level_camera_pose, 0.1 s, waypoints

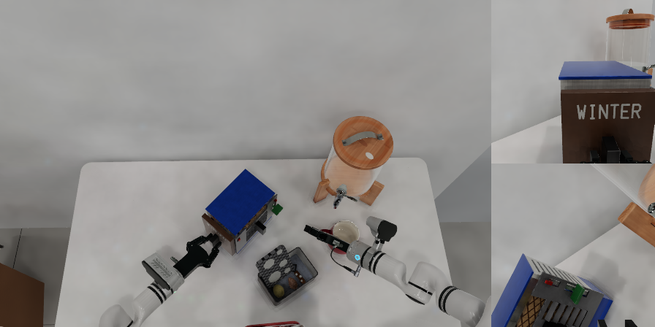R 177 1198 371, -66 51 54, 63 77 5, 24. L -102 1218 345, 65 26 71, 74 0 -67, 28. Camera 1328, -1 90 44, 100 1 0
R544799343434551554563577505024 L474804336565526571574500433028

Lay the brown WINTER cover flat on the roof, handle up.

R560798334449570551586544525024 L474804337565526571574500432029
